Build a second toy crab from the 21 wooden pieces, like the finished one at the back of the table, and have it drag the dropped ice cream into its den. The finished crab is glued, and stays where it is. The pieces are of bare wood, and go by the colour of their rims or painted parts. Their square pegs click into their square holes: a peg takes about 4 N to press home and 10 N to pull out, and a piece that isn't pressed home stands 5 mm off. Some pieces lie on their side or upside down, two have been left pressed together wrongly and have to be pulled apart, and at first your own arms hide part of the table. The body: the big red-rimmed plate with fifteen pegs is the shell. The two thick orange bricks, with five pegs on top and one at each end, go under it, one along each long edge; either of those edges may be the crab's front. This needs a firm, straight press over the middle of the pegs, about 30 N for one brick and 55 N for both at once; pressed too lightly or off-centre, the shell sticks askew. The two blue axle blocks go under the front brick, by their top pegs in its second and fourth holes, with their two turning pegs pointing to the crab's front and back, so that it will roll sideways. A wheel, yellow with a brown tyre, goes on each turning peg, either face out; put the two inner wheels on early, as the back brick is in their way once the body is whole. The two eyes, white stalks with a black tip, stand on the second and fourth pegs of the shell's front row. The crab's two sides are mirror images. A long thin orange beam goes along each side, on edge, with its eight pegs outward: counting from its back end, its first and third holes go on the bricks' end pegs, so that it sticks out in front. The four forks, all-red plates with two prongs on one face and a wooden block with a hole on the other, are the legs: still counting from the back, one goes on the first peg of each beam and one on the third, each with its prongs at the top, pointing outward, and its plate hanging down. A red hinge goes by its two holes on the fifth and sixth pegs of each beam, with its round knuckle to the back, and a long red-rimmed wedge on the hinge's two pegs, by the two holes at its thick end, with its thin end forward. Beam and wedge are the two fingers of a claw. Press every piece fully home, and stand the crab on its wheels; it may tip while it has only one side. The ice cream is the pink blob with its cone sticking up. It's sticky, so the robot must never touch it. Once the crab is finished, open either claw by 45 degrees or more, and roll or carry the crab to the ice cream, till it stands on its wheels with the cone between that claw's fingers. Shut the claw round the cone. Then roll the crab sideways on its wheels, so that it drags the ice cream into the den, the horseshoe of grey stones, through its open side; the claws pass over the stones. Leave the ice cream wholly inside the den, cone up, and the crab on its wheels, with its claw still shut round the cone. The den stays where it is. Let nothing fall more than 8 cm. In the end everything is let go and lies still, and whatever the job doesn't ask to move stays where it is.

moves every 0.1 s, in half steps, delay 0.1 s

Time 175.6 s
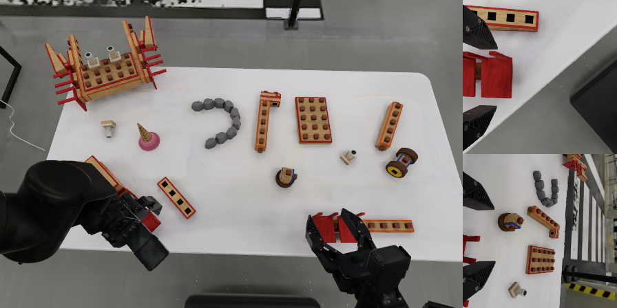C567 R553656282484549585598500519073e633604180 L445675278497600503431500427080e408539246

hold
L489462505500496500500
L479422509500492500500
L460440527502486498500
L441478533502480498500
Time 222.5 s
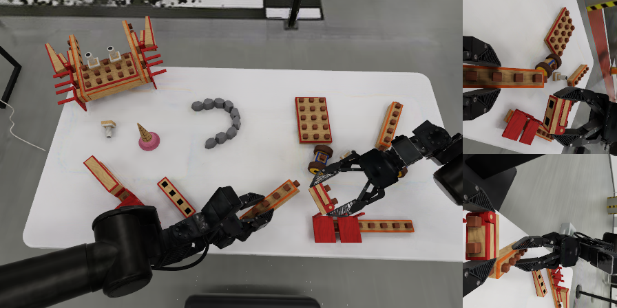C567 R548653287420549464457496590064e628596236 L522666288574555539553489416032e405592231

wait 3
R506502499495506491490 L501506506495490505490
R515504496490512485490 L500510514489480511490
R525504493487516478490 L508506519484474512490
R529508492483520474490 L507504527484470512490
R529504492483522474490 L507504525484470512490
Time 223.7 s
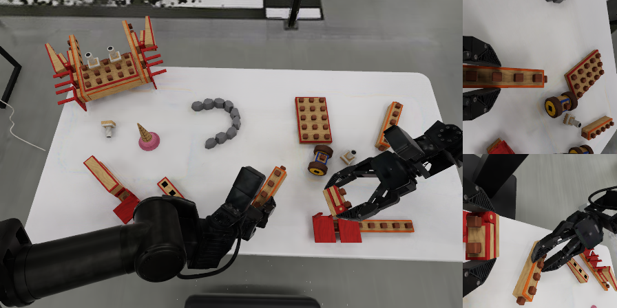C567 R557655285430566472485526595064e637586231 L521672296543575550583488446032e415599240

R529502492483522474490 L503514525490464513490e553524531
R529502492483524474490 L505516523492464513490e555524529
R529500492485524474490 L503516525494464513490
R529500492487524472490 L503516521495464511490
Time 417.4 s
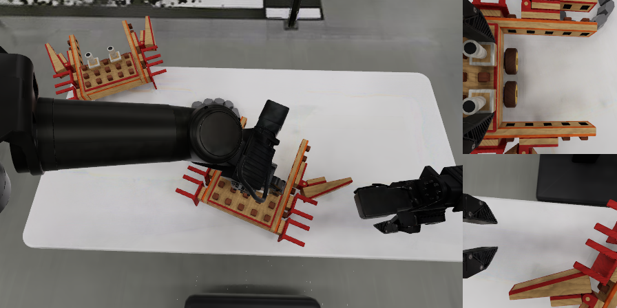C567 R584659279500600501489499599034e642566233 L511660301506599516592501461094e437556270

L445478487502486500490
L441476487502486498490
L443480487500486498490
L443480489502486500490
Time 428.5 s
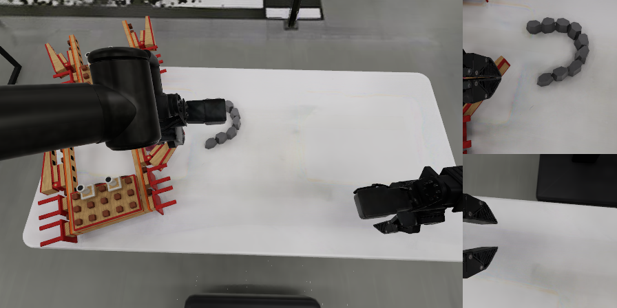C567 R584659279500600501489499599034e642566233 L466661332500597525509525404000e427547264

L511502511502512502500
L510502513502512502500
L513502512500512502500
L509502509500508502500
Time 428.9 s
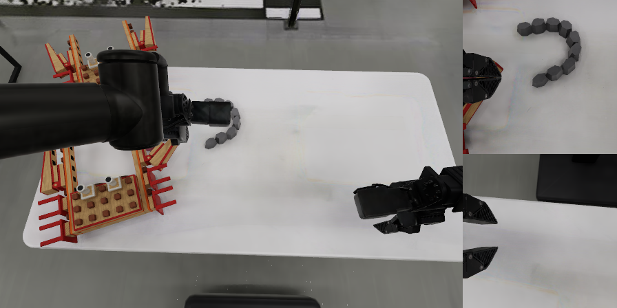C567 R584659279500600501489499599034e642566233 L469661334501597526500526403000e429547266

L503502504
hold
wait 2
L502524502
L502550502
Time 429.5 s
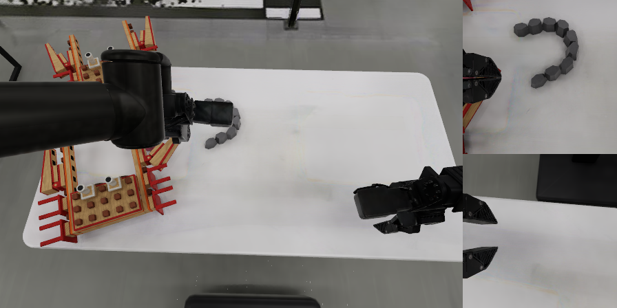C567 R584659279500600501489499599034e642566233 L469662335501597526498526403000e430548266

L494556503500500502500
L487548508
L472524527502490500500
L461508537500480500500
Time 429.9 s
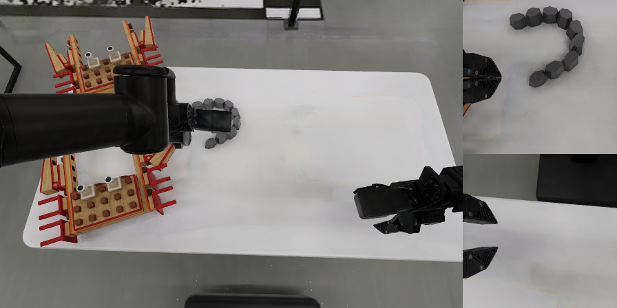C567 R584659279500600501489499599034e642566233 L468672336500597526498526403000e433553268

L454498547502472500500
L452498544502470500500
L447498536500470500500
L444498529500472500500
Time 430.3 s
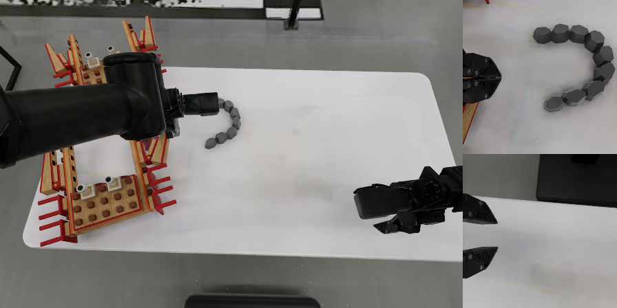C567 R584659279500600501489499599034e642566233 L458672344495597525516526405000e434557269

L451498522502476500500
L456500515502478500500
L463498509500482500500
L463498507500484500500
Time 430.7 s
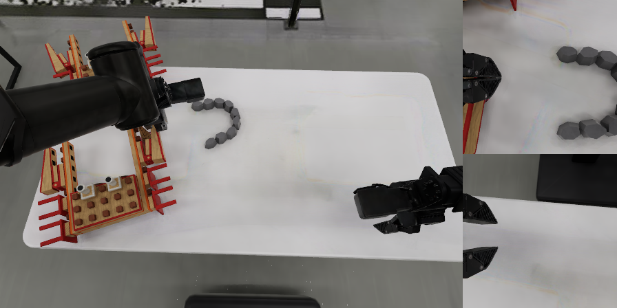C567 R584659279500600501489499599034e642566233 L449672348491597525531526409000e435559269

L479498503500490500500
L490500501
L515486506
L533472512
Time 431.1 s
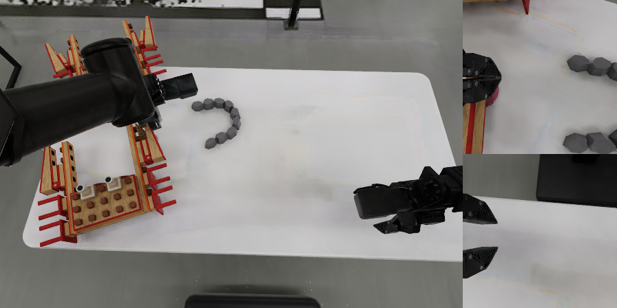C567 R584659279500600501489499599034e642566233 L445672348489597524536526411000e435559269

L542442517
L534422518
L520446515
L513478508
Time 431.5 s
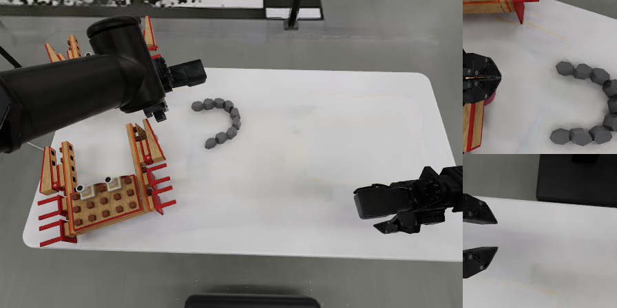C567 R584659279500600501489499599034e642566233 L451662350489597524537526411000e438555270

L502498498
hold
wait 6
L488474480501484494515
L477446461501468490515
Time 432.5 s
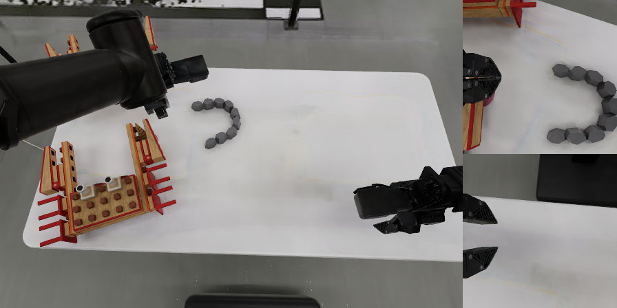C567 R584659279500600501489499599034e642566233 L452660349490597523539526411001e437553270

L471434456501464490515
L479442455501464488507
L475460455500462488500
L473472454499462490500
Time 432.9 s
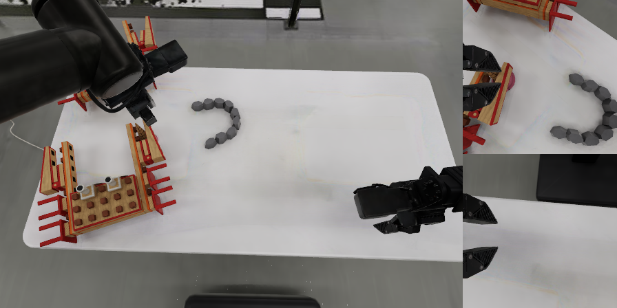C567 R584659279500600501489499599034e642566233 L446650340491597521563522425016e427548264

L473484454499464490539
L474492452499464490539
L470500450499462492530
L470502450499462492511
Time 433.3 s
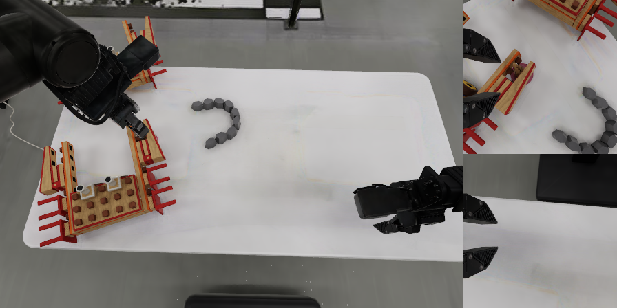C567 R584659279500600501489499599034e642566233 L440646330492598518582516446048e417548258

L470502450499462490500
L470500452499462490500
L468500452497462492537e459500455
L468498450497462494537e462498453
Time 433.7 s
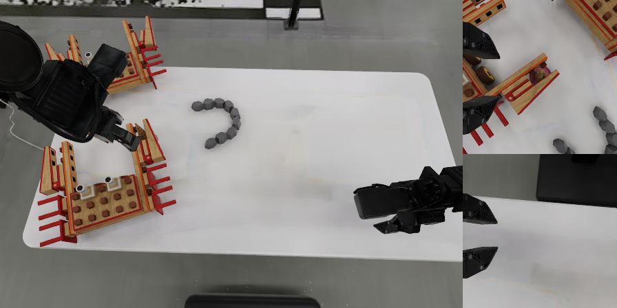C567 R584659279500600501489499599034e642566233 L434646319495599515595509471059e408551249

L466498451499460496528
L466500449499460494510
L468504448497462494500
L468506450497462494500
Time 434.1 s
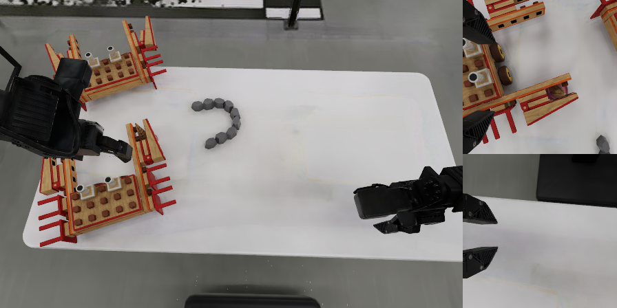C567 R584659279500600501489499599034e642566233 L428646309495599512600505500091e400552238

L472510452499464494512
L475512459499468494512
L484510468499476496510
L490516481498486498505
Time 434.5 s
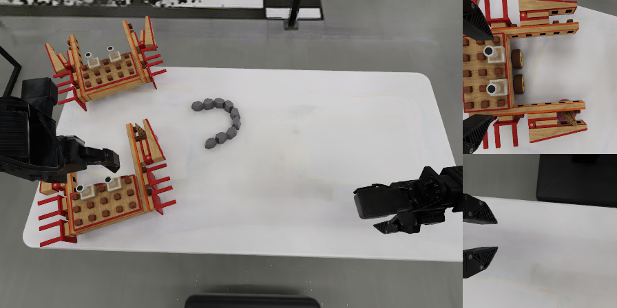C567 R584659279500600501489499599034e642566233 L422647300497599510597500524101e394556227

L495522489498494500500
L495524491
L497522492498498500500
L497520494
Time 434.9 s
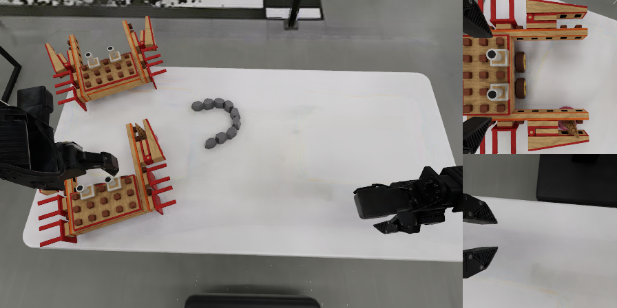C567 R584659279500600501489499599034e642566233 L422650299497600509596500529104e393557225

L495520493500496500500
L495520493
L497518492498496500500
L499512494
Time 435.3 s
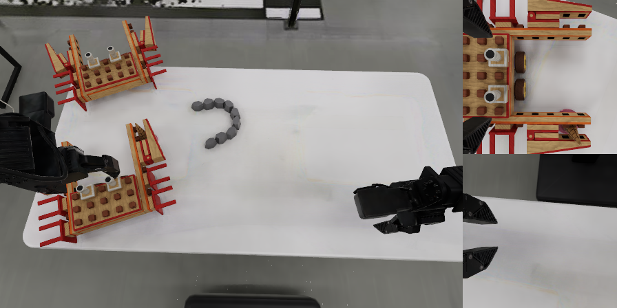C567 R584659279500600501489499599034e642566233 L421653298498600510595499531104e393558224

L499506496
L498504498
L498504498
L498504498
L498504498
hold
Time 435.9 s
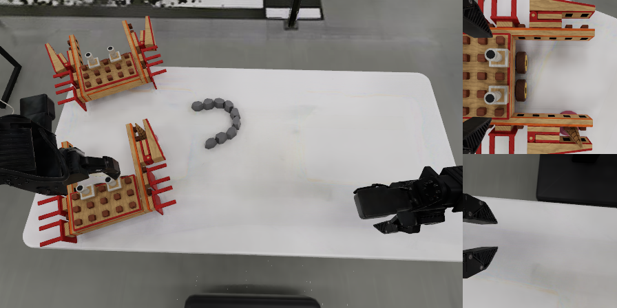C567 R584659279500600501489499599034e642566233 L421654298498600509595499532104e393558224

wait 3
L500514502
L498526502500502502500
L496534500
L498532502
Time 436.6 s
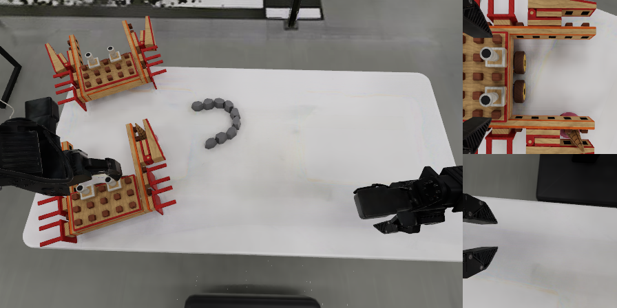C567 R584659279500600501489499599034e642566233 L421658298497600509595500531104e394558226

L498522500
L498518500
L500518502
L500518500
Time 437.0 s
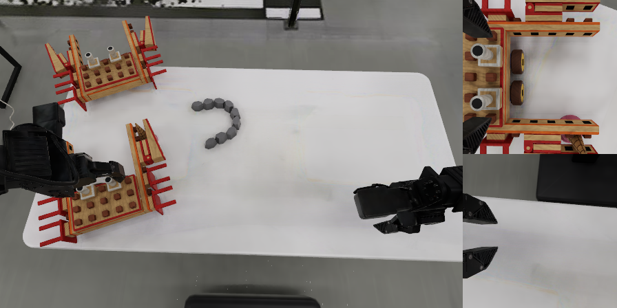C567 R584659279500600501489499599034e642566233 L420662298497600509595500531104e394559228

L500516500
L498514500
L498514500
L498516502
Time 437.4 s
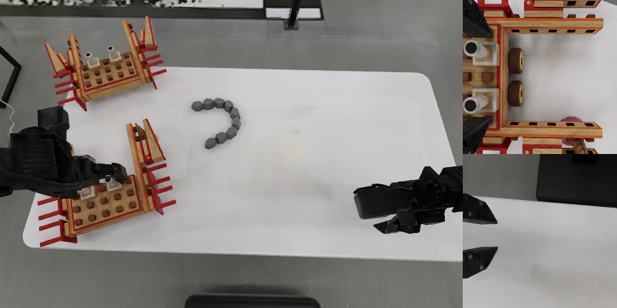C567 R584659279500600501489499599034e642566233 L420665298497600509595500531104e395559229

L500510500500500500460
L500502500500500500460
L500500500500500500460
L498502498500500500460
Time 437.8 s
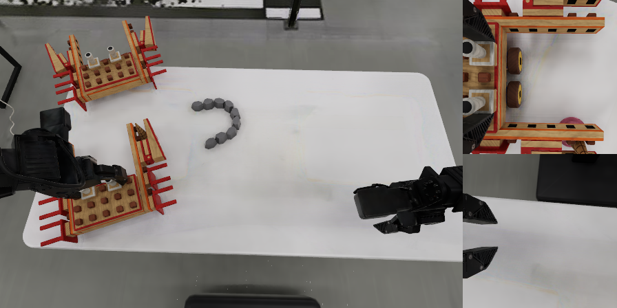C567 R584659279500600501489499599034e642566233 L421667299497600509595500531094e395559230

L498502498500500500460
L498502498500500500460
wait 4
L516502504
L533502510
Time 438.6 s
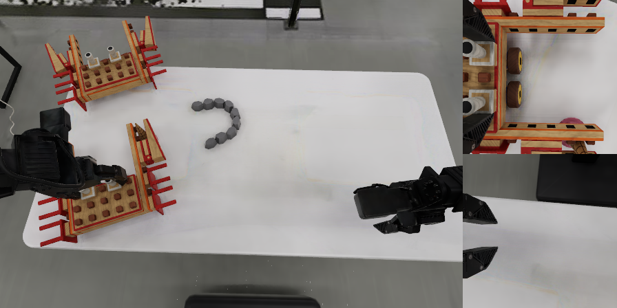C567 R584659279500600501489499599034e642566233 L421667299497600509595500531094e395559230

L552500517
L558500517
L562500520
L564500520
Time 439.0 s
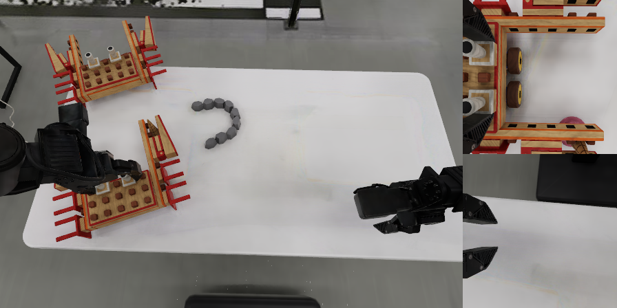C567 R584659279500600501489499599034e642566233 L430667302497600509595500531095e398559235

L564500520
L564500520
L564500520
L564500518498502500490
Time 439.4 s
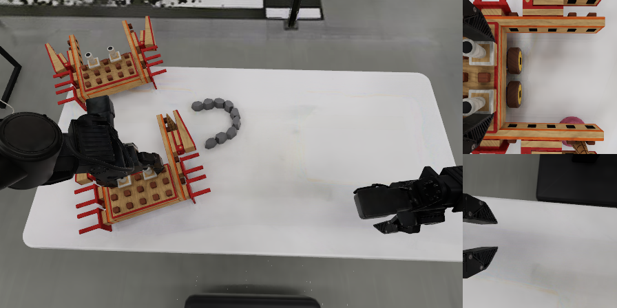C567 R584659279500600501489499599034e642566233 L443667306497600509595500531095e403559243

L562500518
L562500518
L562500520
L562500520
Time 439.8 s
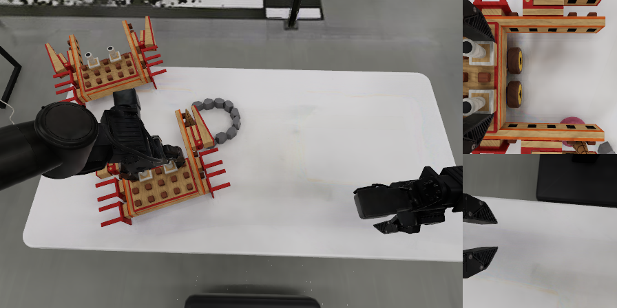C567 R584659279500600501489499599034e642566233 L455667310497600508595501531095e409559251

L537500513
L531498510
L533498512
L537500513
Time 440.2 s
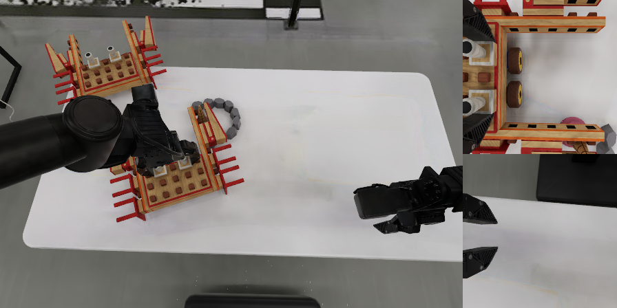C567 R584659279500600501489499599034e642566233 L464667313497600508595501531095e414560256

L523500509
L517498508
L517498508
L519500508
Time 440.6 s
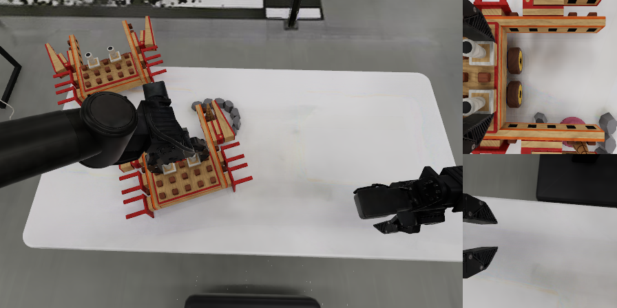C567 R584659279500600501489499599034e642566233 L468667314497600508595501530095e417560258

L517500506e506516503
L513498506e502518500
L511500505
L513500506
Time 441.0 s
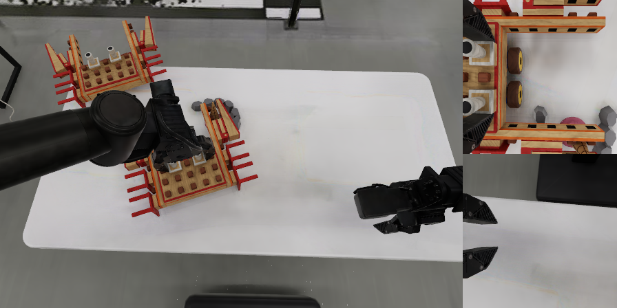C567 R584659279500600501489499599034e642566233 L472667315497600508595501530095e418562260

L511498505
L506500503
hold
hold
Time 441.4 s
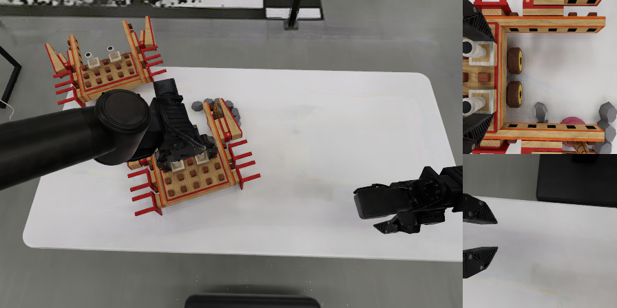C567 R584659279500600501489499599034e642566233 L473667316497600508595501530094e419563260

hold
L500498502500500500514
L500498502500500500510
L500498500500500500508
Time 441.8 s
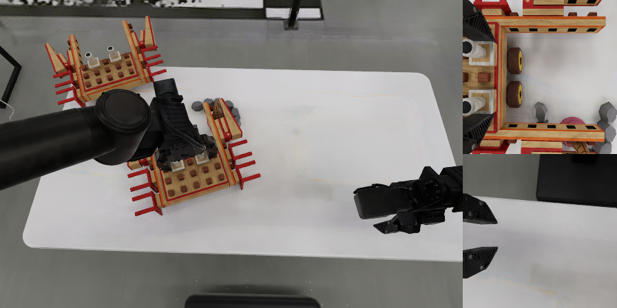C567 R584659279500600501489499599034e642566233 L473667316497600508595501530097e419563260

L502498500500500500505
hold
hold
hold
